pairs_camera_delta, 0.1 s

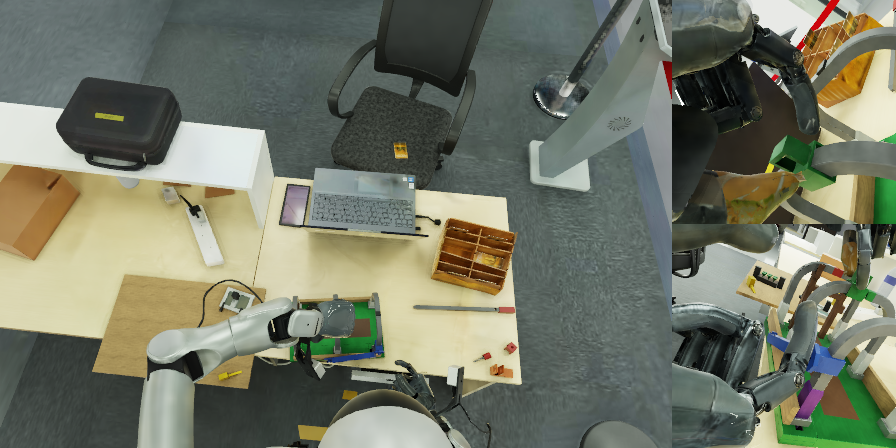R 156 362 1112, -73 -65 -20, 8 -37 92, 35, tips 26 106 127, 18 148 136, 2 107 74, -19 110 78, -39 109 74. L 2 258 1167, -4 -4 100, -100 4 -4, 30, tips 55 -112 115, 58 -148 129, 28 -105 68, 7 -114 72, -12 -119 68. Camera 1320, 1 -46 -89

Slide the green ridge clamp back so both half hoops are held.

R: position x=+0 y=+0 z=+0 grip=+4 thumb thumb_x=+0 thumb_y=+0 thumb_z=+0 index index_x=+0 index_y=-1 index_z=+0 ring ring_x=+0 ring_y=+0 ring_z=+0 | L: position x=-1 y=+0 z=+7 rotation rx=+0.0 ry=+0.0 rz=+0.1 grip=+5 thumb thumb_x=+0 thumb_y=-1 thumb_z=-1 index index_x=+0 index_y=+0 index_z=+0 ring ring_x=+0 ring_y=+0 ring_z=+0
